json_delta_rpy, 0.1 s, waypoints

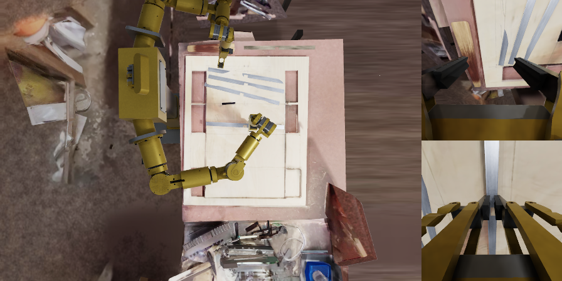R 477 -159 57, 2 0 -100, -7 -100 0, 8. L 310 223 136, -11 0 -99, -11 -99 1, 91. Camera 278 -312 2025, -2 4 -100, 100 -2 -2

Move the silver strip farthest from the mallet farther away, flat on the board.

{"right": {"position": {"x": 18.2, "y": -47.0, "z": 0.2}, "rotation": {"roll": -0.2, "pitch": 0.2, "yaw": 0.2}, "grip": 0.01}, "left": {"position": {"x": 0.1, "y": 0.0, "z": 0.0}, "rotation": {"roll": 0.2, "pitch": -0.2, "yaw": 0.1}}}
